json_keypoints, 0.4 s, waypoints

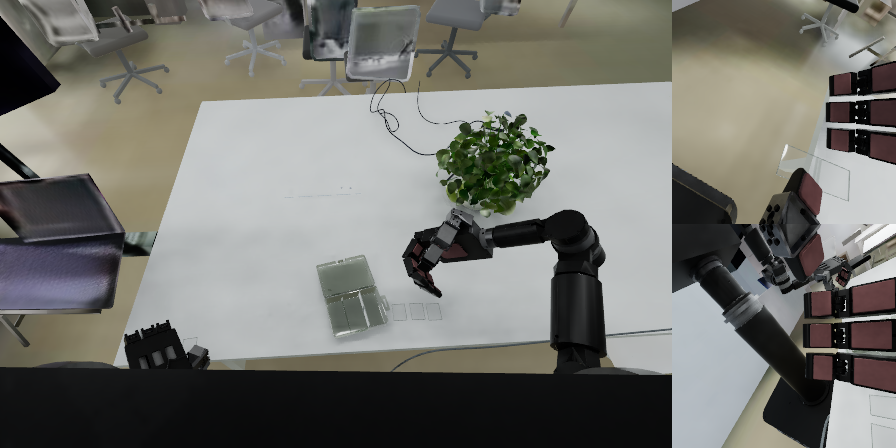R 440 -172 259, -6 99 14, -25 12 -96, 27, tips -21 93 159, -34 117 146, -39 139 124, -37 159 99. L 282 442 52, 64 -19 -74, -11 -98 16, 60, tips -23 -98 157, -22 -156 168, -28 -177 144, -27 -198 117. Base. Camera 110 -2 942, 57 3 -82, 1 -100 -2
{"right": {"points": [446.5, -290.5, 242.4, 445.7, -174.8, 282.0, 433.8, -169.0, 236.5], "thumb": [-21.0, 93.3, 158.9], "index": [-34.3, 116.6, 146.1], "middle": [-38.7, 139.1, 124.2], "ring": [-36.7, 158.7, 99.2]}, "left": {"points": [205.5, 465.0, 141.4, 278.0, 402.7, 58.7, 286.4, 480.8, 45.6], "thumb": [-23.1, -98.4, 156.8], "index": [-22.2, -155.7, 168.4], "middle": [-27.5, -177.5, 144.1], "ring": [-26.6, -197.5, 117.4]}, "base": [0.0, 0.0, 0.000]}

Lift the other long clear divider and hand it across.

{"right": {"points": [446.4, -290.4, 242.2, 445.6, -174.6, 281.6, 433.7, -168.9, 236.4], "thumb": [-20.9, 93.4, 158.8], "index": [-34.4, 116.2, 145.7], "middle": [-38.7, 138.8, 123.9], "ring": [-36.6, 158.8, 99.3]}, "left": {"points": [179.0, 433.5, 122.0, 273.8, 414.4, 40.8, 263.7, 492.2, 48.9], "thumb": [-23.2, -98.4, 156.9], "index": [-22.4, -155.1, 167.9], "middle": [-27.6, -177.1, 143.8], "ring": [-26.7, -197.1, 117.1]}, "base": [-0.1, 0.0, 0.000]}
